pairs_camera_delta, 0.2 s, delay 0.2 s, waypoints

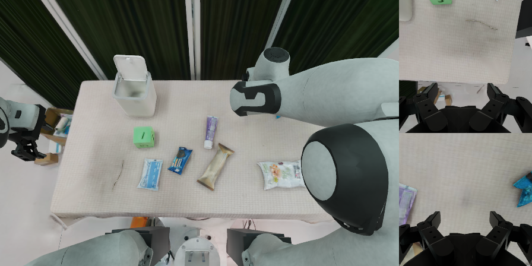R 212 -88 883, 1 39 92, 99 -13 5, 85. L -491 29 680, 0 38 92, 5 92 -38, 85. Camera 870, 0 -39 -92

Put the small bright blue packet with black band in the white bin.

R: position x=+110 y=-33 z=+25 rotation rx=-0.1 ry=-5.7 rz=-12.6 grip=+1 | L: position x=+0 y=+1 z=+0 rotation rx=-0.4 ry=-0.3 rz=-0.4 grip=-1
